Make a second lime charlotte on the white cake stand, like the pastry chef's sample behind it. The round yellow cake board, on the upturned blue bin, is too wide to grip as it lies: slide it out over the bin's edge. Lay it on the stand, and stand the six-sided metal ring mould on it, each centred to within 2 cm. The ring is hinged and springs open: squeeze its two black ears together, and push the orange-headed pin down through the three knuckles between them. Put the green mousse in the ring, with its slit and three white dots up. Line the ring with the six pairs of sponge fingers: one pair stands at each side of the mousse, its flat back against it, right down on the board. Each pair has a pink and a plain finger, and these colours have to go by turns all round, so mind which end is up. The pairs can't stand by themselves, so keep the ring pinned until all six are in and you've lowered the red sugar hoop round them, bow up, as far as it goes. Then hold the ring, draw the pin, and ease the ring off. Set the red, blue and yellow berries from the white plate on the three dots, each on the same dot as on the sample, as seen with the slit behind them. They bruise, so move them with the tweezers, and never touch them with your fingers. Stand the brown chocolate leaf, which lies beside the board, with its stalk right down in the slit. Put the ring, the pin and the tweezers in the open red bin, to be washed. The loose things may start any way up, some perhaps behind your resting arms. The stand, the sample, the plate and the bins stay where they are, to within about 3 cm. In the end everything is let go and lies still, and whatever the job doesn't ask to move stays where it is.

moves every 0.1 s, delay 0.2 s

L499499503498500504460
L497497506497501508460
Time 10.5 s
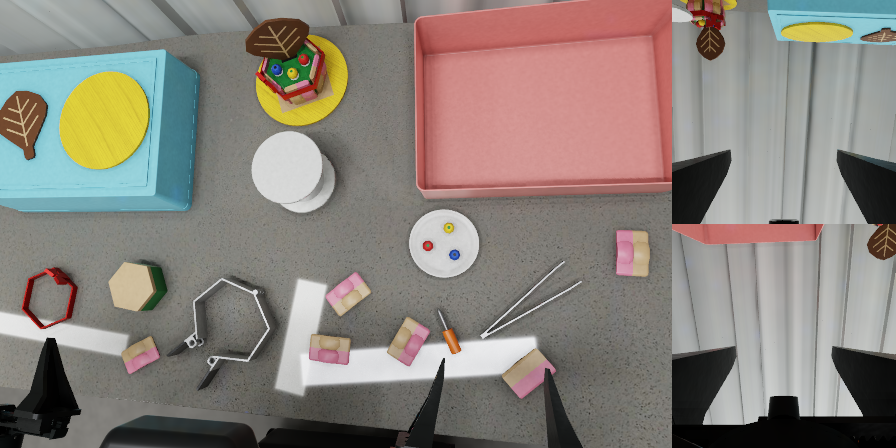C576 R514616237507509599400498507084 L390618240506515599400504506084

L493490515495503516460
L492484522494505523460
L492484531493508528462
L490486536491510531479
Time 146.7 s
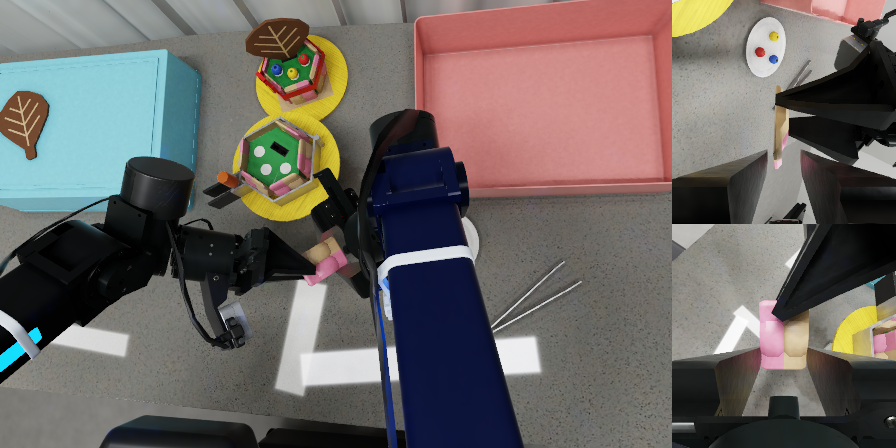C576 R470648263440579485451479585038 L466642258580559487560422515026

L499505502
L499505502
L500503502
L500502501
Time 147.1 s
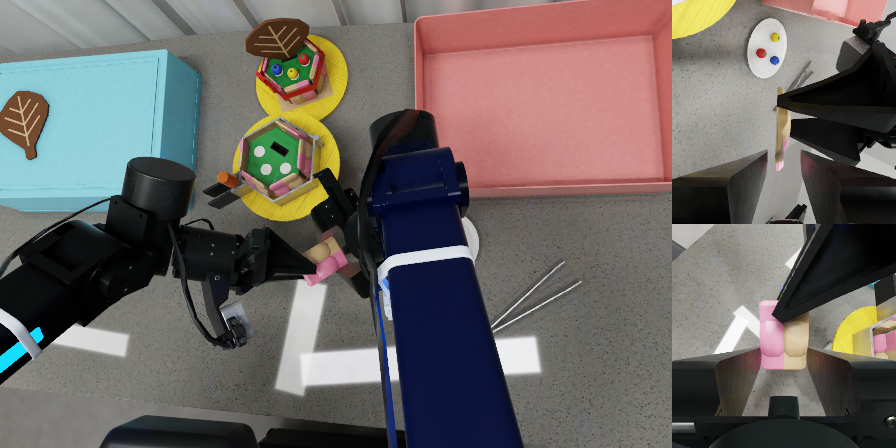C576 R470648263440579485451479585038 L466642258580559487561422515026

hold
L500500501501500500474
L500500500500500500474
L500500500500500500489
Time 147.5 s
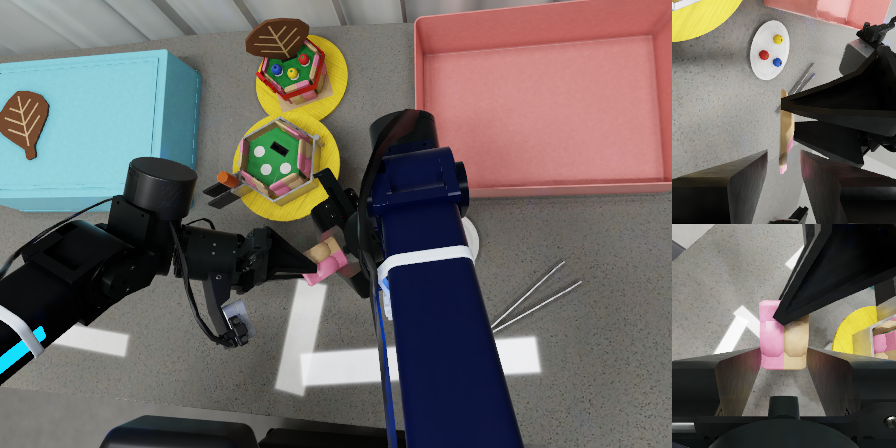C576 R470648263440579485451479585038 L466643258579560488561422515012

L500500500500500500495
L500500500500500500495
L500500500500500500495
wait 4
R500500500500500500523
R500500499500500500523
R500500500500500500519
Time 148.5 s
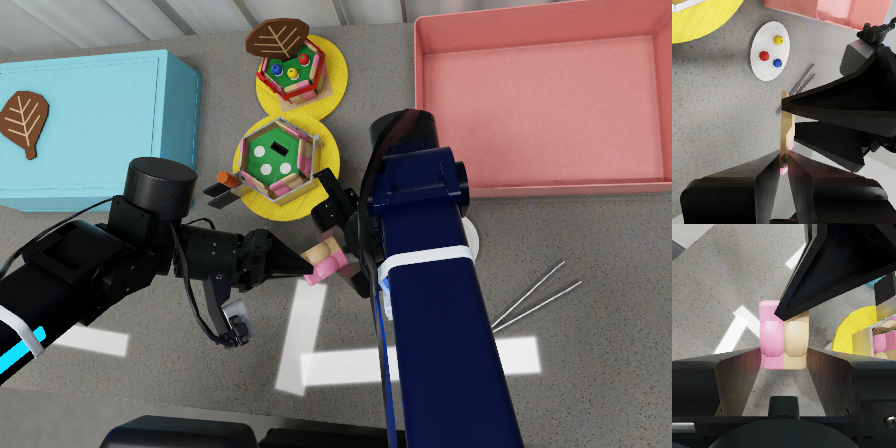C576 R470648263440579485451479585041 L466643258579560488561422515006

hold
hold
hold
hold
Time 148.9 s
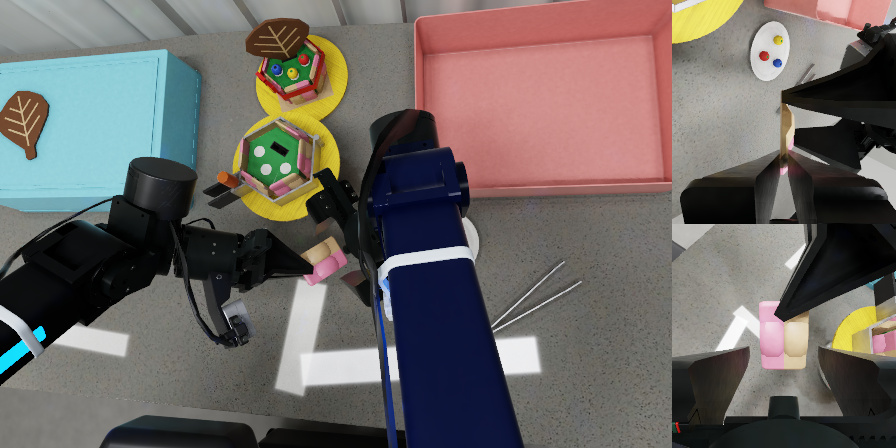C576 R470648263440579485451478585060 L466643258579560488561422515006

R503496500 L499501500
R506492501 L497502500
R518486505500502500500 L492488513492489500495
R529483508500504500500 L487472526484477501495
R537489509499507499500 L483458540476465502495
R538497508499509499500 L483454546471459502495
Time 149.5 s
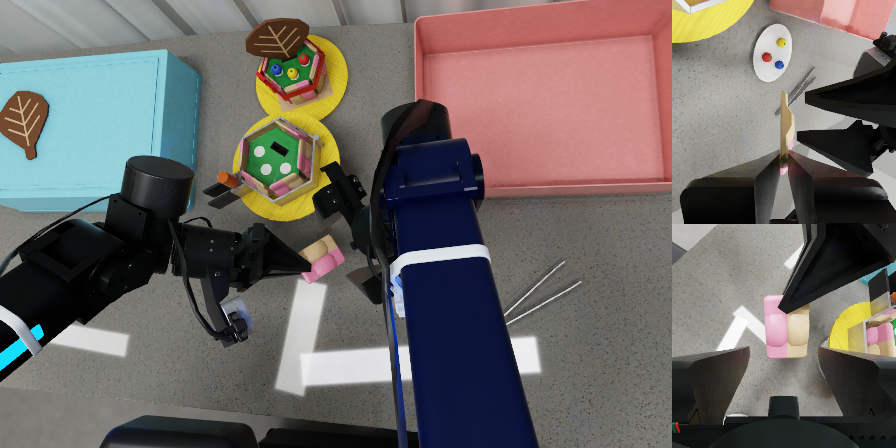C576 R476643265440579487454479586060 L463640262580560492559425530006

R529502506499507499500 L481464547467455502495
R520502505500505499500 L480472547466454502495
R509501502 L480484547466454501495
R503501500 L480494547466454501495
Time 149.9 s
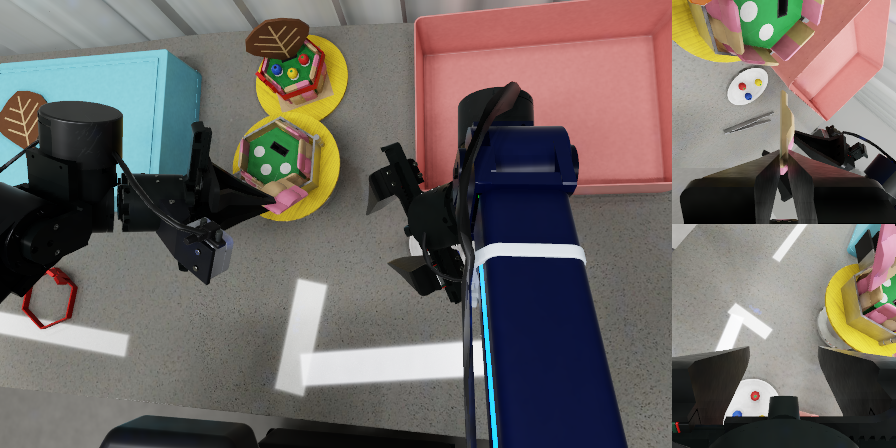C576 R487642268439579493463480591060 L458626279577563511536443574006

L479508547465453502495
L479515547466453502495
L484524534474465501495
L488528520483476500495
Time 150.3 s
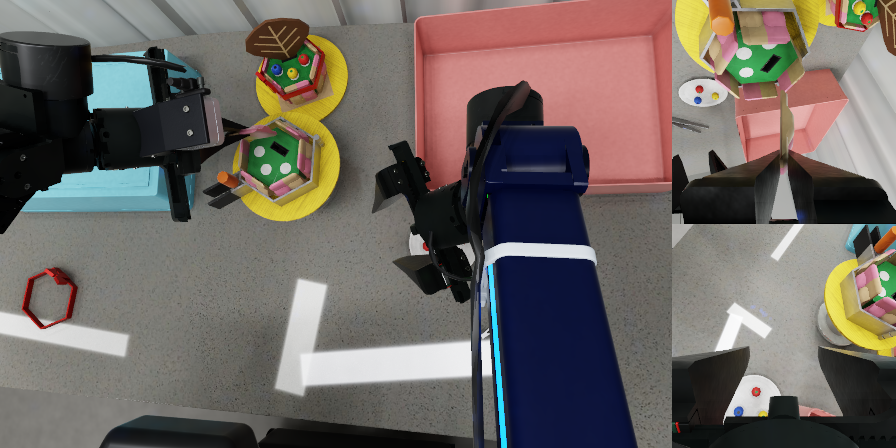C576 R487642268439579493464480591060 L450625300562574526477486596006

L494520510492488500495
L498510507498495500495
L500501506
L501498505
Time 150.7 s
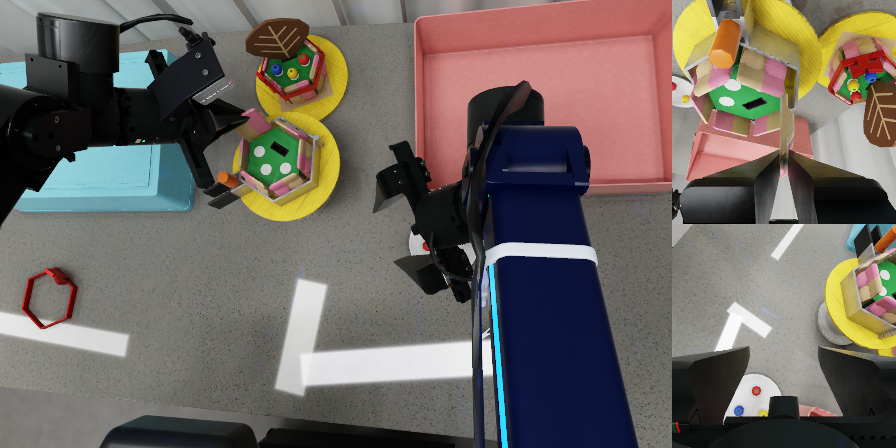C576 R488643268439579493464480591060 L447635304555580525457502590006

L501498505
L500498505
L501498504
L500497504
L500498503
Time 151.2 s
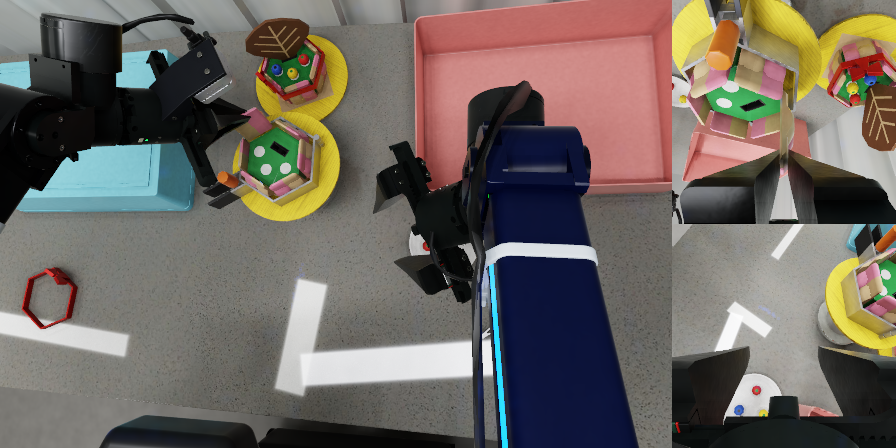C576 R488643268439579493464480591060 L447635304555580525456501590006

L500498502
L500499502
hold
hold
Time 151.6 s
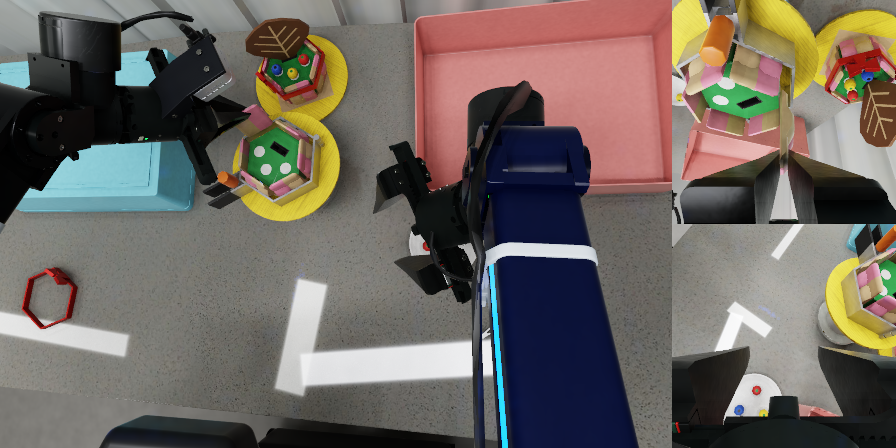C576 R488643268439579493464480591060 L447634305555579527456500590006

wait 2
L499502500
L499503500
L500504499
L500505499
L500506499
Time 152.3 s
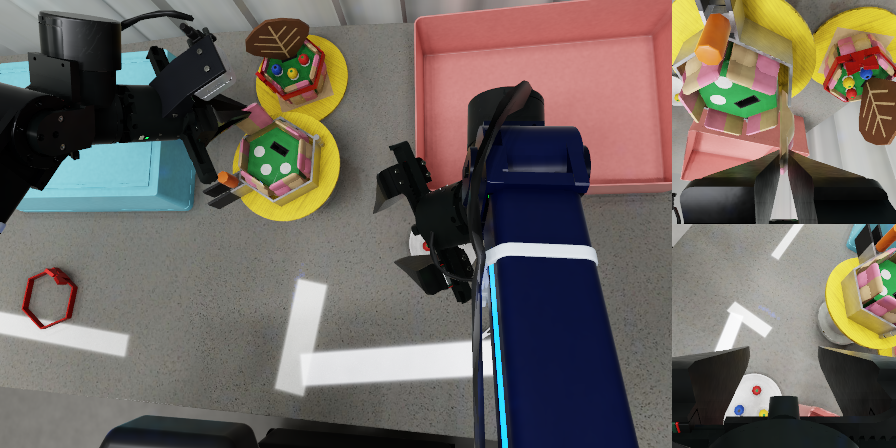C576 R488643268439579493464480591060 L447635305555579527457500590006

L500506499
L499507499
L499508499
L500509499
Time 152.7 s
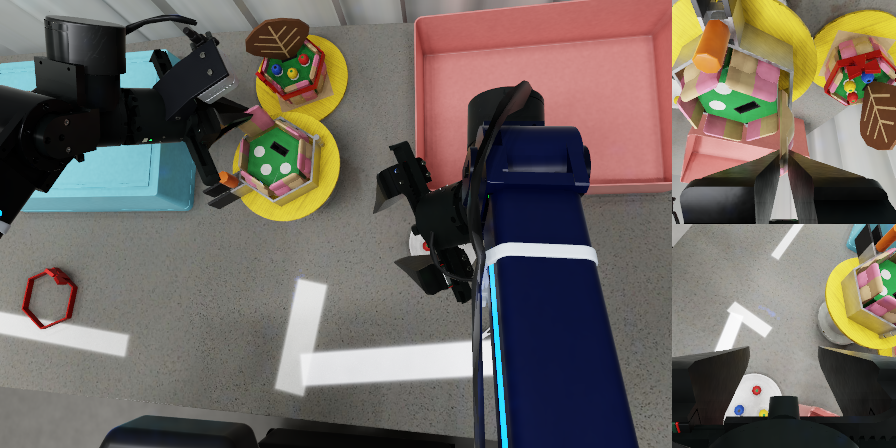C576 R488643268439579493464480591060 L447637305555579527457500590006

L500509499
L500510499
L501510499
L501511498
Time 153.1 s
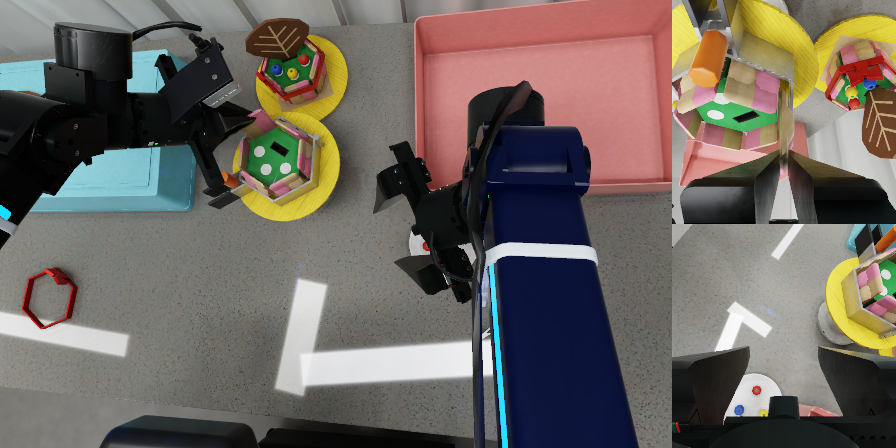C576 R488643268439579493464480591060 L447640305555579527457500590006

L500511498
L500507499
L500506499
L500507499
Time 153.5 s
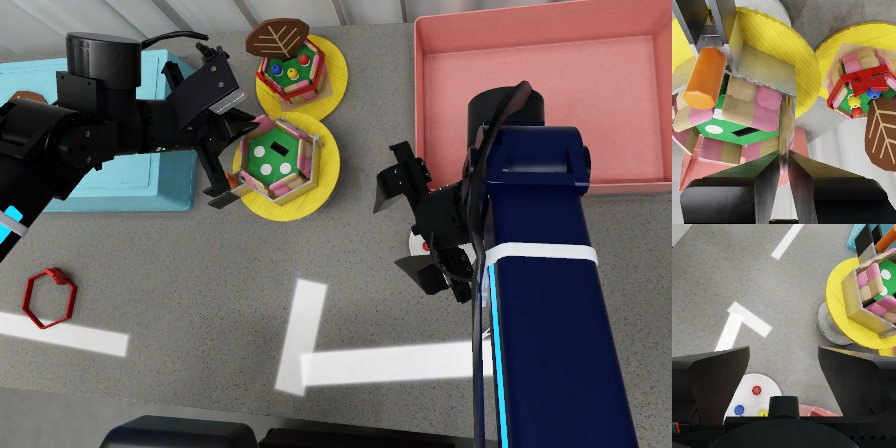C576 R488643268439579493464480591060 L447643305555579527457500590006

L500507499
L500507499
L500509500
L500508500
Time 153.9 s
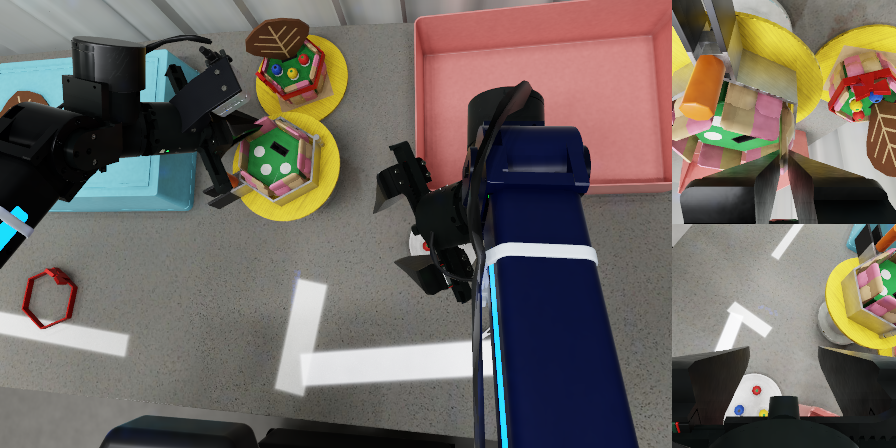C576 R488643268439579493464480591060 L447645305556579527457500590006

L499505500
hold
hold
hold
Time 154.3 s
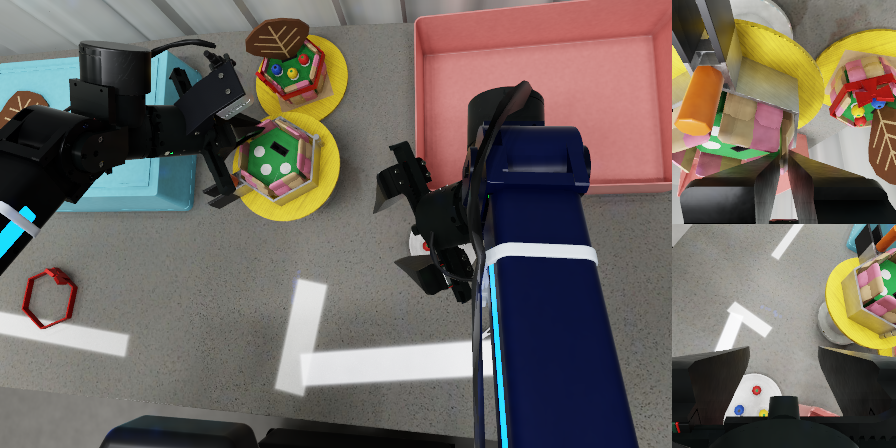C576 R488643268439579493464480591060 L447647305555579527457500590006

L500501500500499500514
L500501500500499500509
L500500500500500500505
hold
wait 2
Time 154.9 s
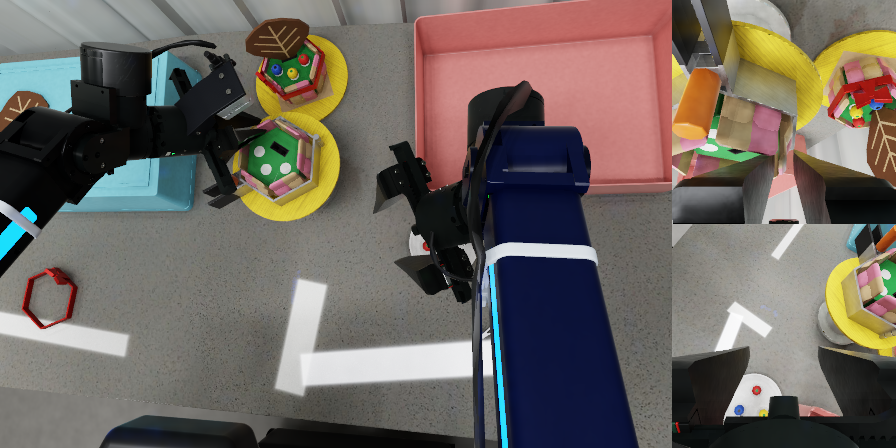C576 R488643268439579493464480591060 L447647305555579527456499590014

L499494498
L497489497
L486479494496491501500
L477470492494481502500
L457479487490465503500
L443494481486454504500
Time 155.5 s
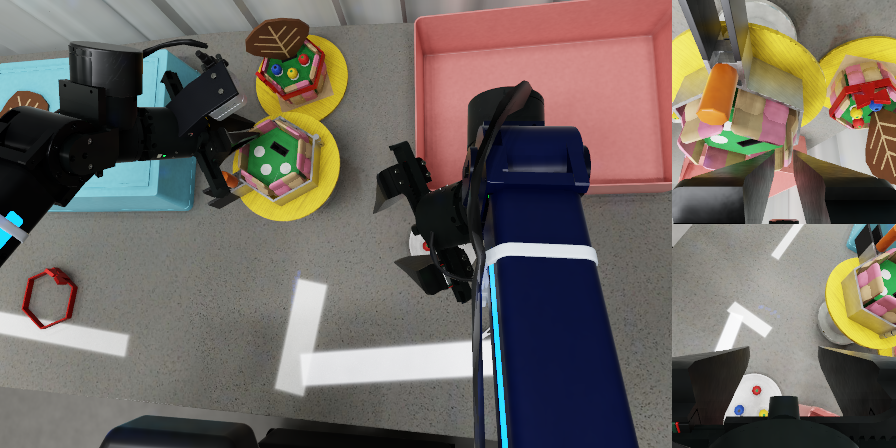C576 R488643268439579493464480591060 L443641302551581529448503585014

L432506478486449504500
L430508477488450503500
L430511476492453502500
L431513475494456502500
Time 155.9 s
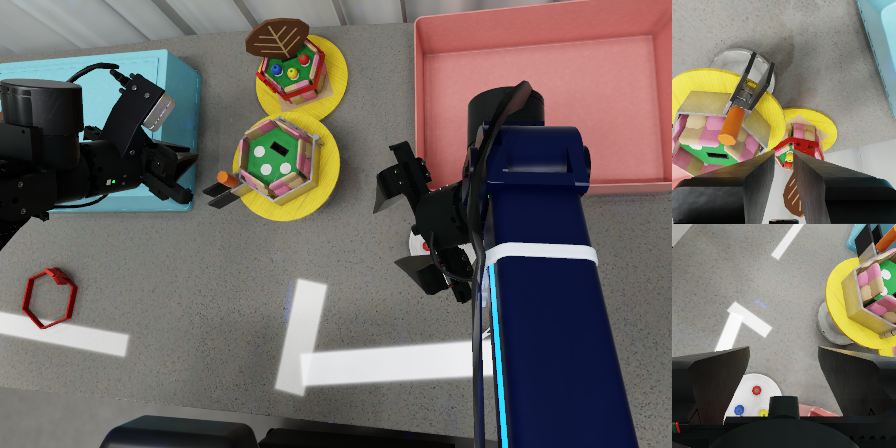C576 R488643268439579493464480591060 L420642292526590535409510540014

L433516474495460502500
L434517474497462503500
L434519474498464503500
L434520474499465503500
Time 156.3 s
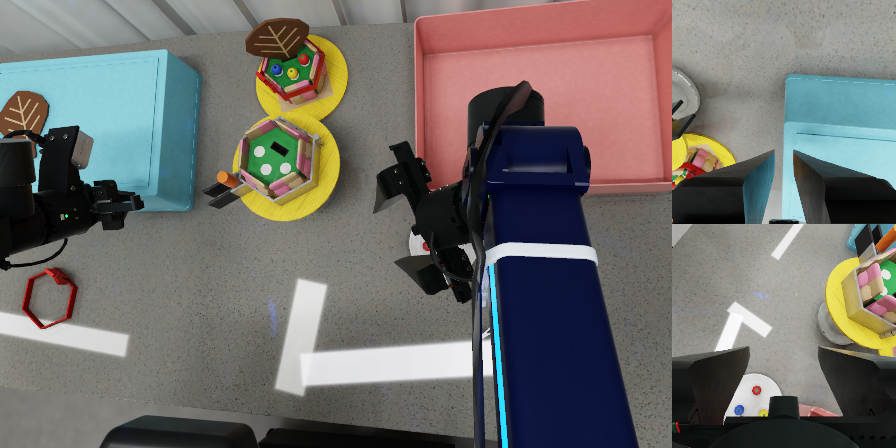C576 R488643268439579493464480591060 L397648282507594535401509495014

L434521473500467504500
L434522472500468504500
L435523473500470504500
L435524473501471505500
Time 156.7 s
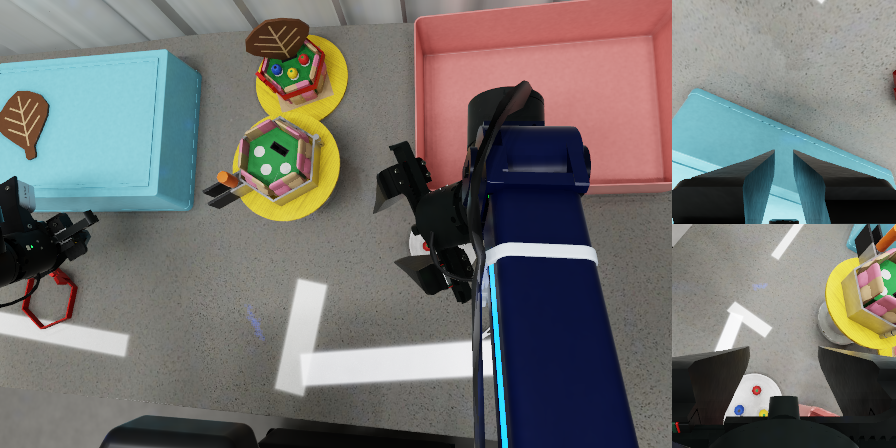C576 R488643268439579493464480591060 L370659268488595528415504448014

L447525477500477505500
L458523483501482504500
L475516492501490503500
L485511496501494503500
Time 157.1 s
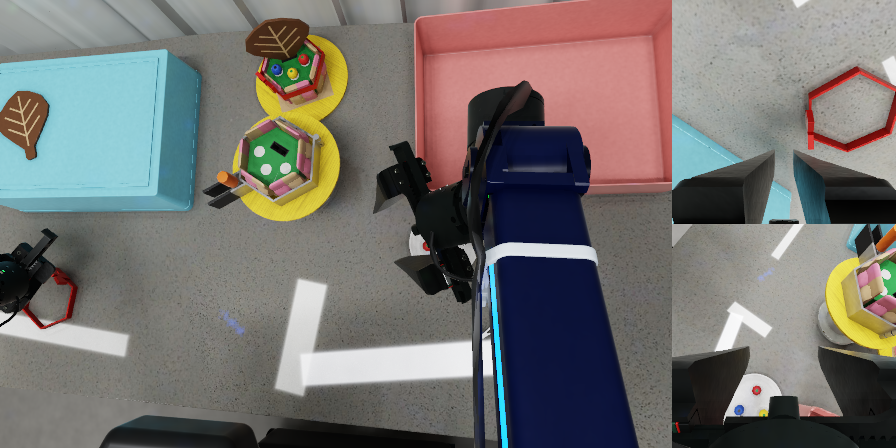C576 R488643268439579493464480591060 L351668260477595522433501426014

L493505499501498503500
L496501499
L496499500
L496499499
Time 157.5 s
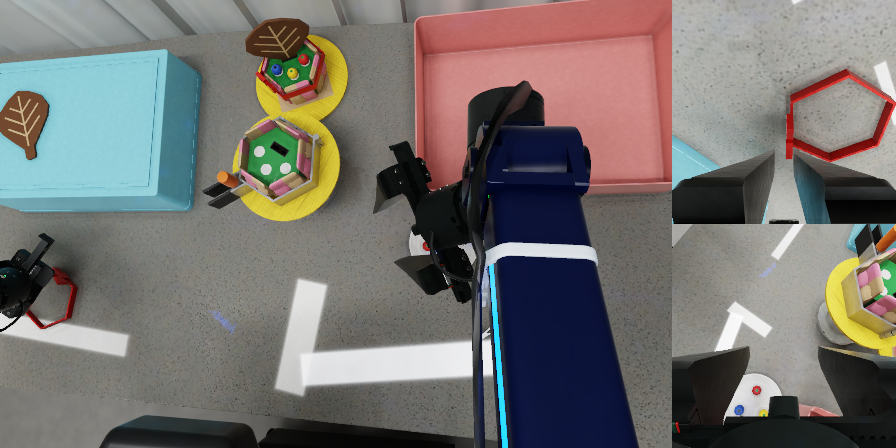C576 R488643268439579493464480591060 L347672258475594521438501422014

L496499499
L496499499
L497499499
hold
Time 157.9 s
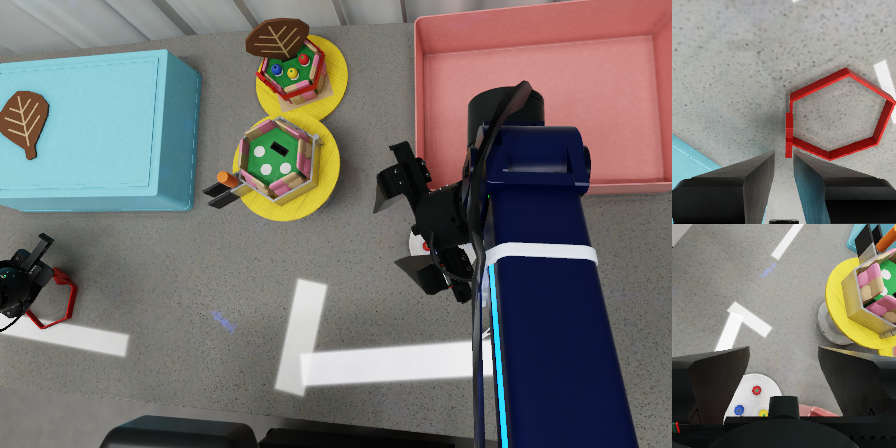C576 R488643268439579493464480591060 L346672258474594521438501422014

hold
hold
L500505500500500500516
L500509500500500500516
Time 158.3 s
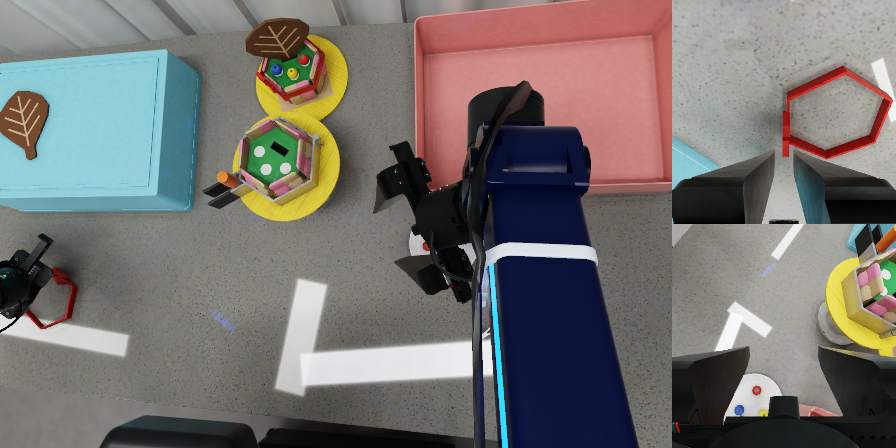C576 R488643268439579493464480591060 L346672258473594521438500422014

L500512500500499500508
L500507500
L500506500
L500507500
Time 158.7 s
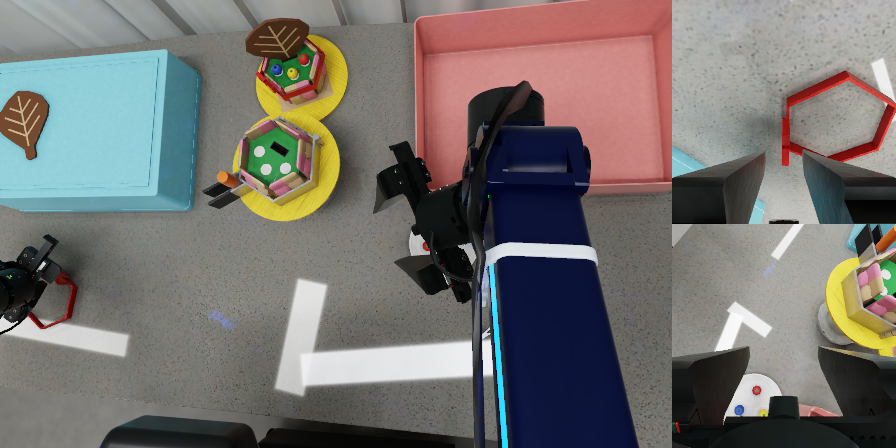C576 R488643268439579493464480591060 L346675258473594521438500421029

L501509500
L501509500
L500507500
L500504500
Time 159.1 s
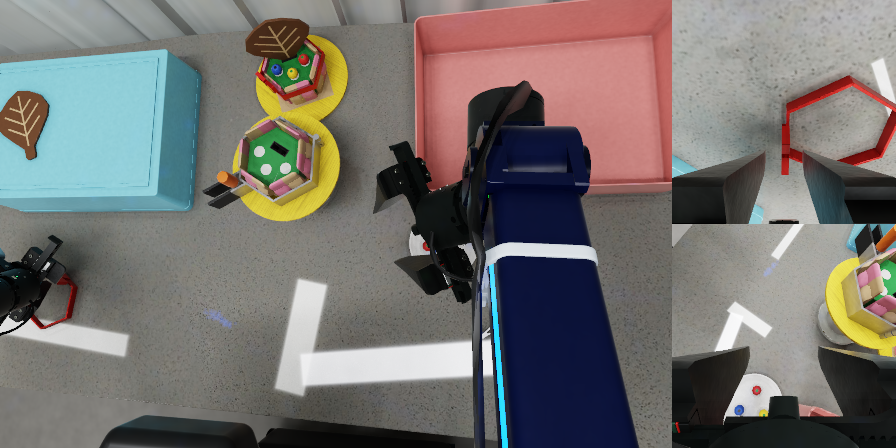C576 R488643268439579493464480591060 L346678258473594521438500421029

L500502500
hold
hold
hold
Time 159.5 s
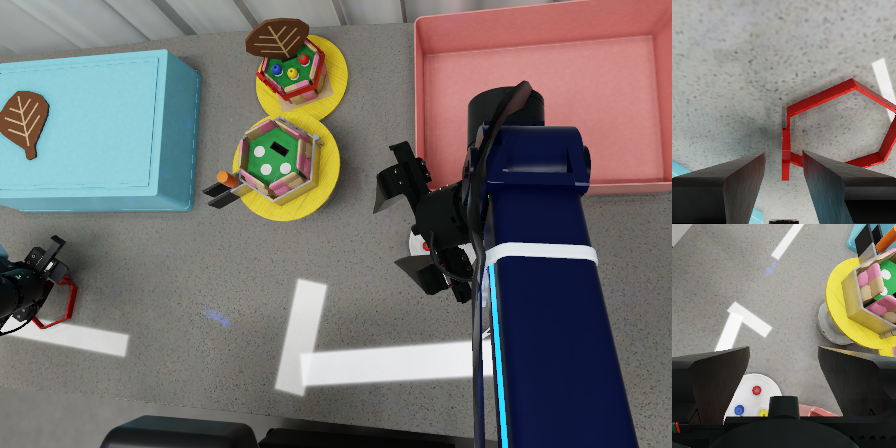C576 R488643268439579493464480591060 L346679258473594521439500421029

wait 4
L501500500500500500470
L501500500500500500470
L500500500500500500485
L500500500500500500495
L500500500500501500495
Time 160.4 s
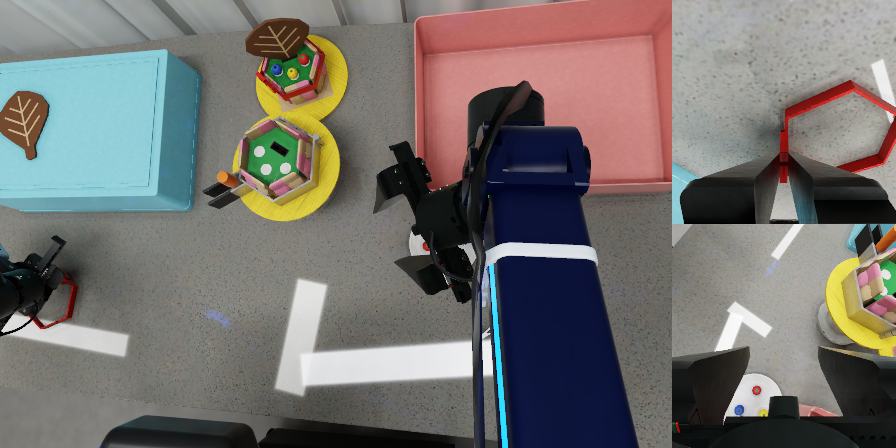C576 R488643268439579493464480591060 L346679258473594521439500421006

L500500500500501500495
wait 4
L501493500
L501486501
L511469503499505499495
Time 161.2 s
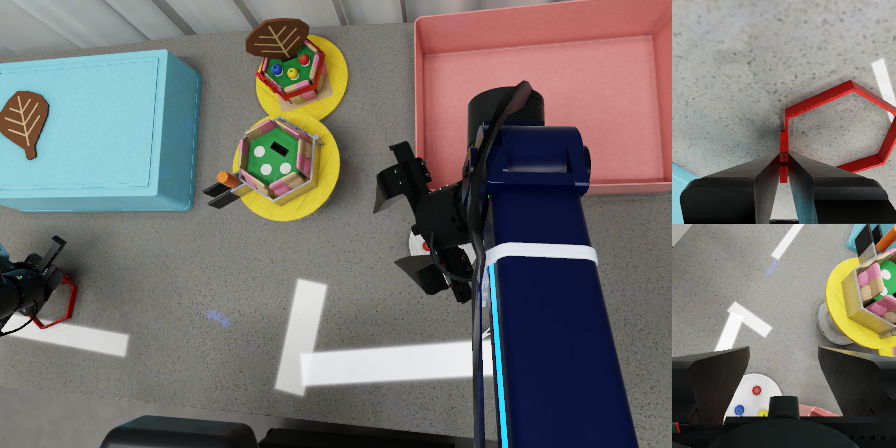C576 R488643268439579493464480591060 L346678258473594521438500421006

L520457506499510499495
L538454511498520499495
L551458512497527499495
L561461512496531498495
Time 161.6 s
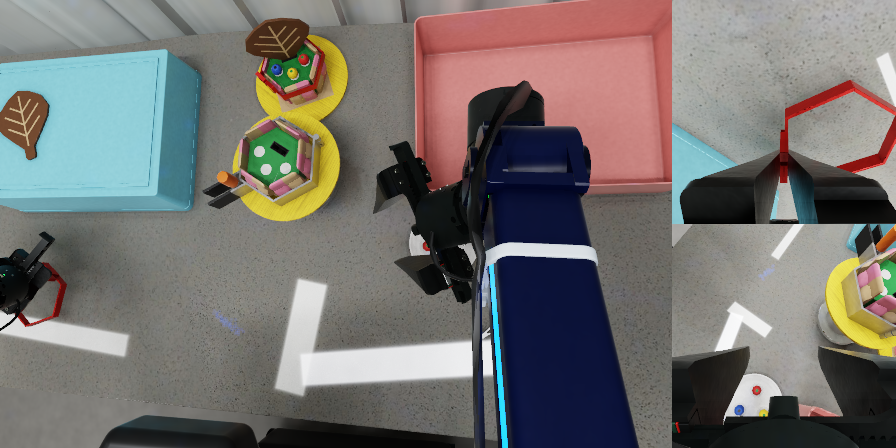C576 R488643268439579493464480591060 L352664260476594524429500430006

L561462512497532498495
L562463513497533499495
L562465513497534499495
L564468513498535499495
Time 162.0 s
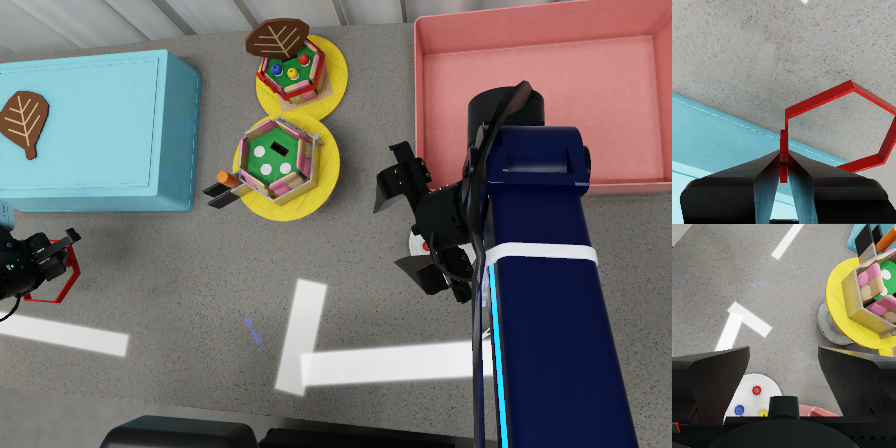C576 R488643268439579493464480591060 L376650266489595528406499465006

L564469513499535499495
L566472513499536499495
L567476513499536500495
L568481513499537500495
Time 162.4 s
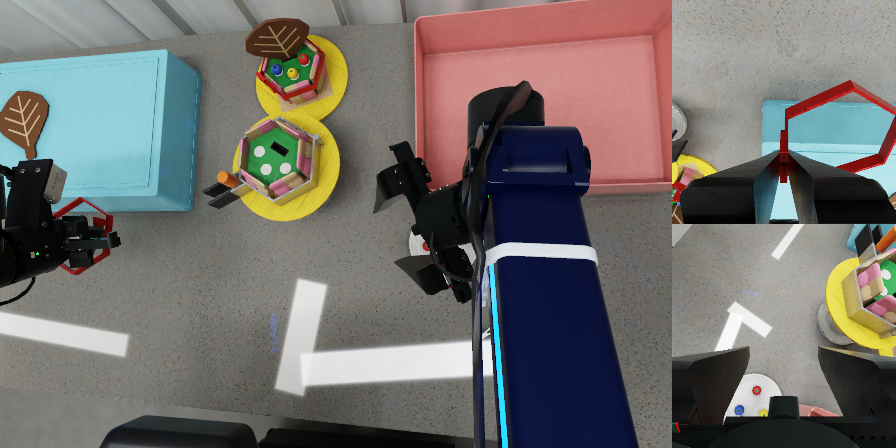C576 R488643268439579493464480591060 L401638273503595530400500510006

L569483513500538499495
L569487514500538499495
L570489513500538498495
L569494512501538498495
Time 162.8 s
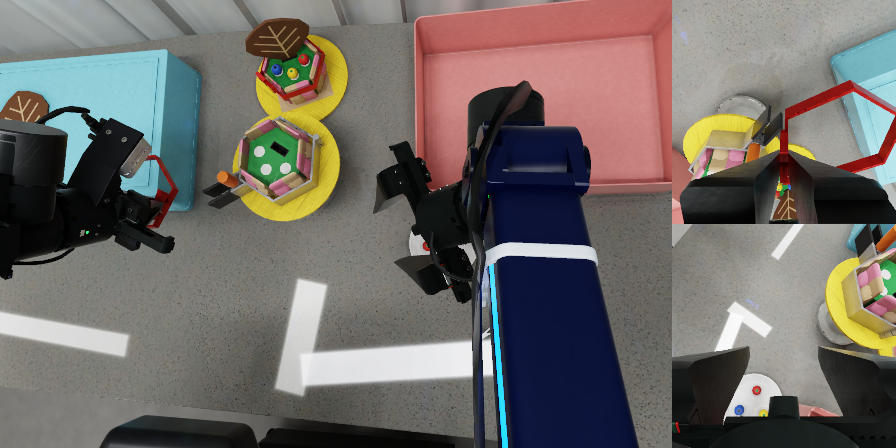C576 R488643268439579493464480591060 L427632279516595526417499555006

L568498511501538498495
L551508507501529498495
L534517501500520498495
L516515500499510499495
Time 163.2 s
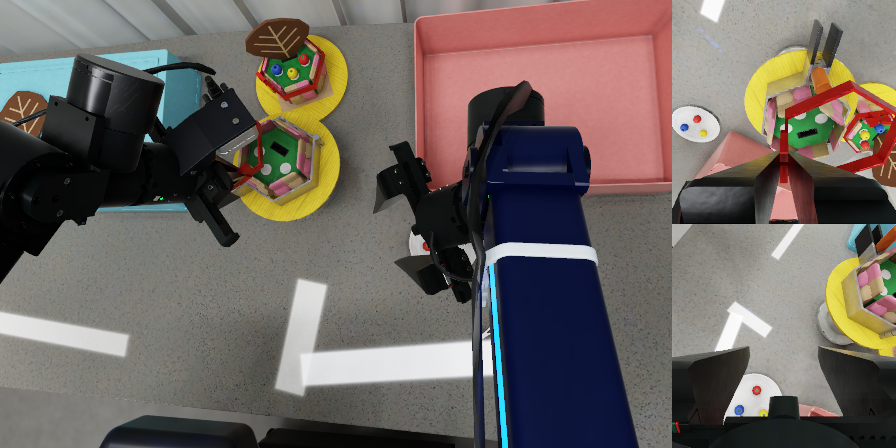C576 R488643268439579493464480591060 L450631285527594519445499584006

L507510501500504499495
L505502501
L504500500
L504499499
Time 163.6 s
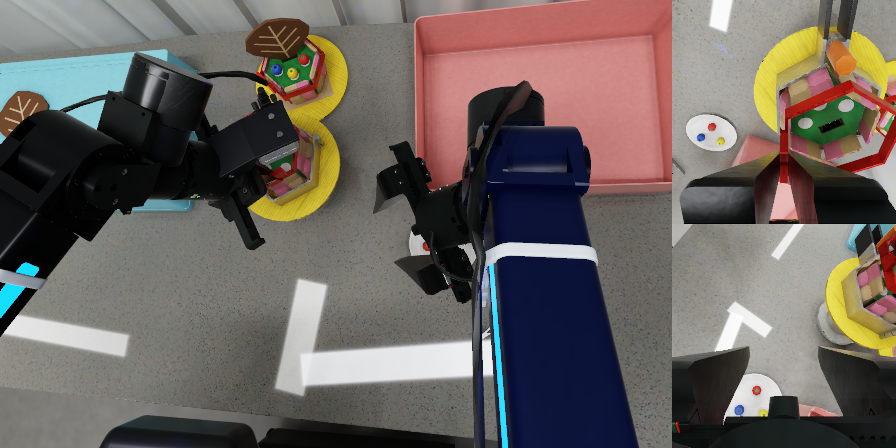C576 R488643268439579493464480591060 L455637285529594515456499590006

L503499499
L503498499
L503498499
L503498499
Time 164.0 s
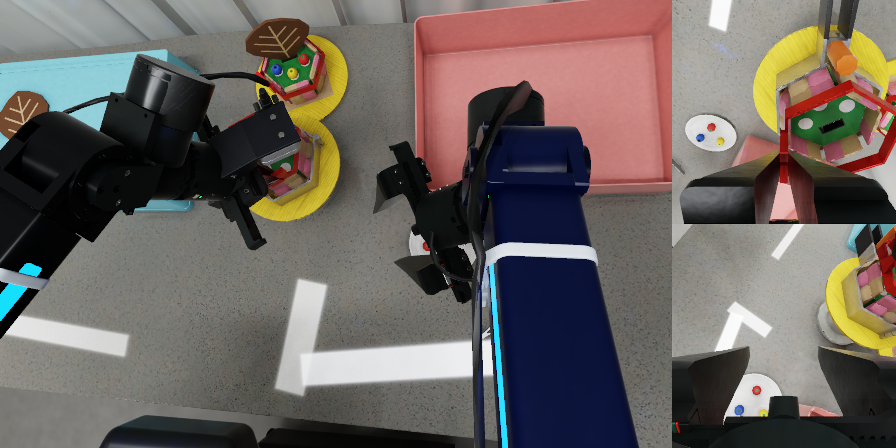C576 R488643268439579493464480591060 L455637285529594515456499590006

L503498500
L502498500
hold
hold
hold
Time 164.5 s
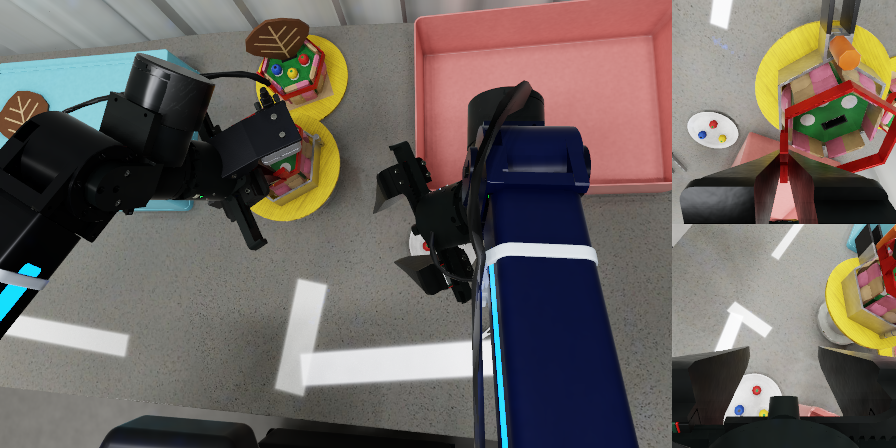C576 R488643268439579493464480591060 L456636285530594515456499590006

L500501500
L500502500
L500503500
L500504500
L500504500
L500505500
L500505500
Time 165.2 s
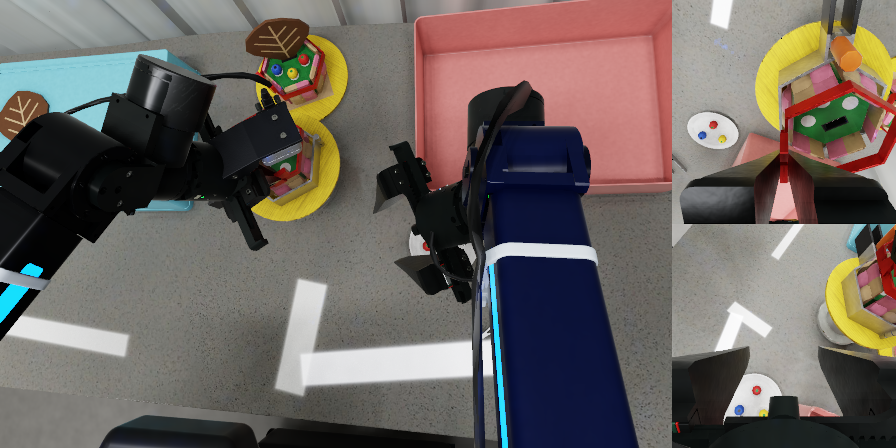C576 R488643268439579493464480591060 L456637285530594515456499590006

L500505500
L500506500
L500507500
L500507500
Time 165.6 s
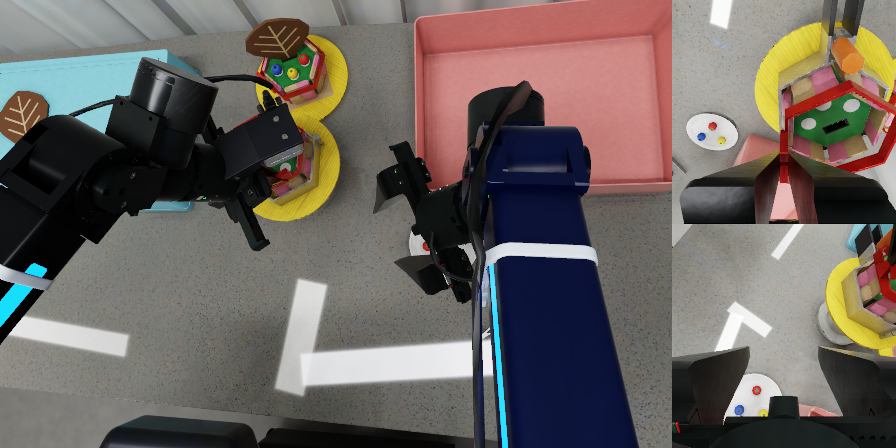C576 R488643268439579493464480591060 L456639285530594515456499590006

L500507501
L500507500
L500508500
L499509500
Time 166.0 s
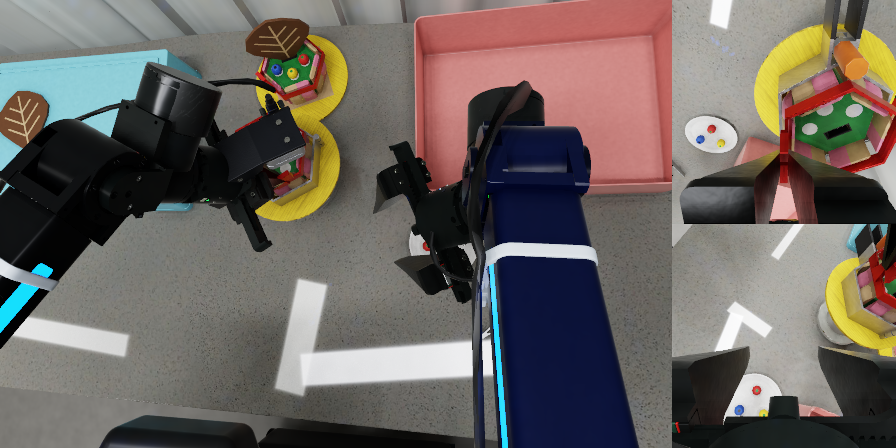C576 R488643268439579493464480591060 L456640285531594516457499590006

L500508500
L500506500
L500505500
L500504500
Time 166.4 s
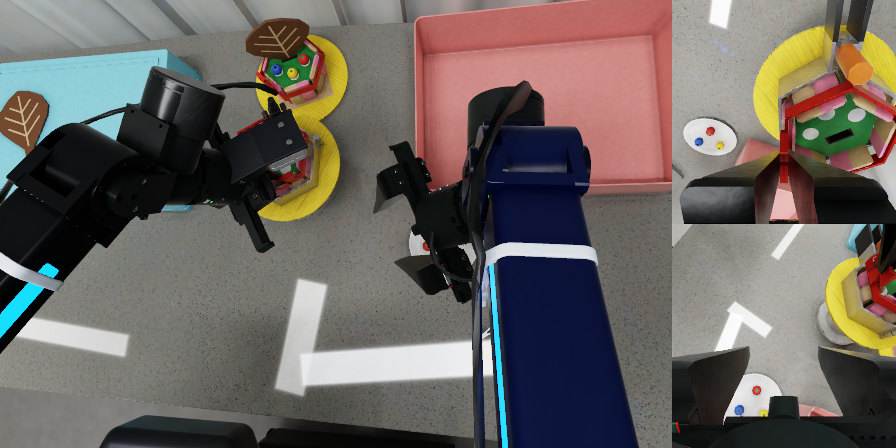C576 R488643268439579493464480591060 L456642285531594516457499590006

L499504500
L499504500
L499504500
L499503500
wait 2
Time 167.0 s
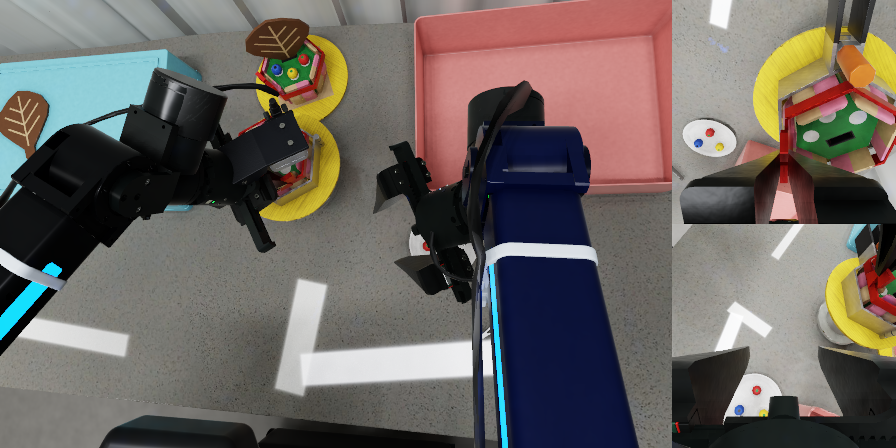C576 R488643268439579493464480591060 L456643285531594515457500590006

hold
R500500500500500500468 L500501500499500500514
R500500500500500500468 L500500500499500500513
R500500500500500500482 L500499500500500500509
hold
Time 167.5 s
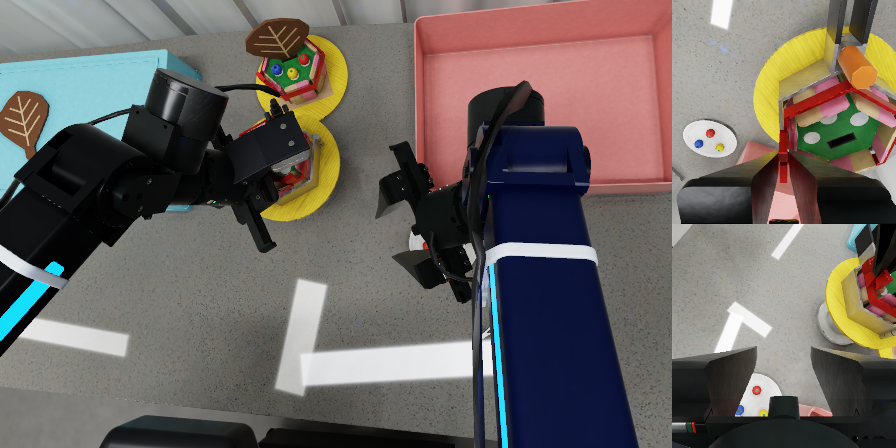C576 R488643268439579493464480591039 L456643285531594515457500590013

hold
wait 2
R495494503506494501500 L499494499
R490488506511487501500 L499489499
R480479512522475502500 L495477496500500497500
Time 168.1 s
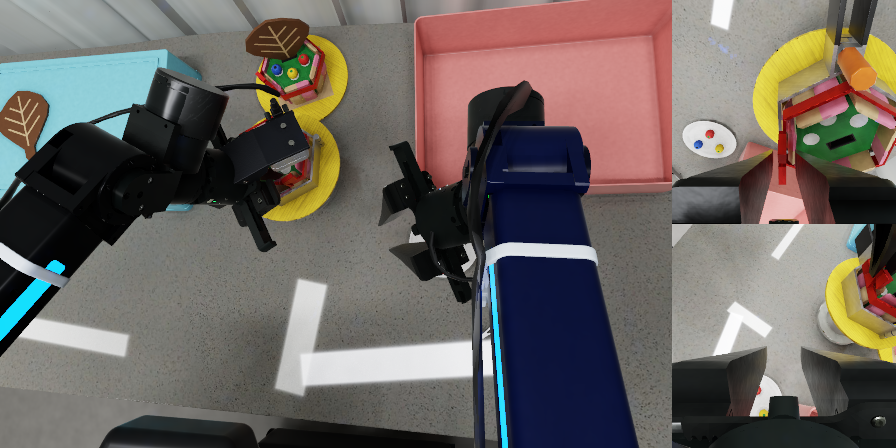C576 R488643268439579493462479590029 L456643285530594515456500590017

R472473515530467502500 L493468493501499495500
R468475516534462502500 L487473487502498489500
R468477516535461503500 L483485483503497485500
R468482516535461503500 L480493486505496481500
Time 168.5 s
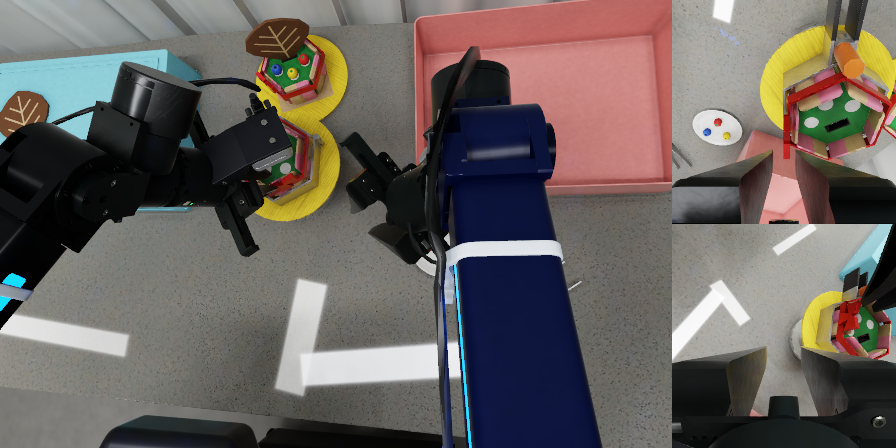C576 R478634273439580497435453559029 L453633281536592516456502590017

R468486516535461503500 L480494491508496479500
R466490516536460503500 L476498495511497477500
R465492516536460503500 L473503498513498476500
R464497516536460504500 L470510502515500476500
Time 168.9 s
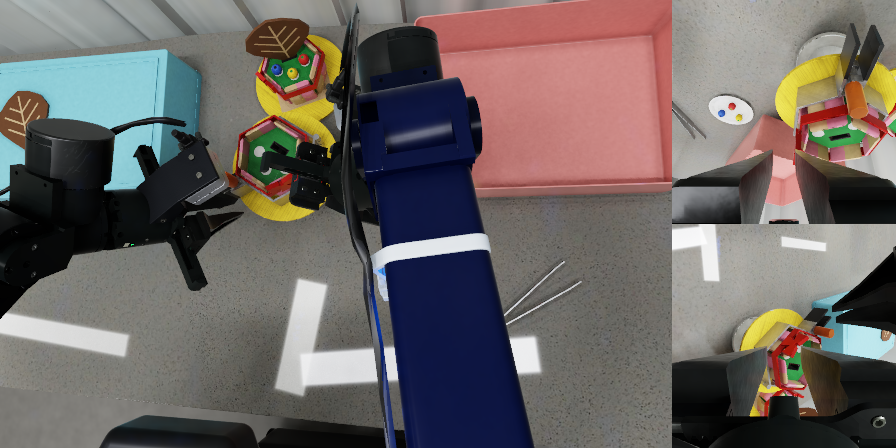C576 R466628279438578501422438498029 L443634275557579523452508587017

R464499515536460504500 L471513505517501478500
R463503514537460504500 L472517509518502481500
R462504514537460504500 L473521512518503482500
R461508514537460505500 L481524512515503487500
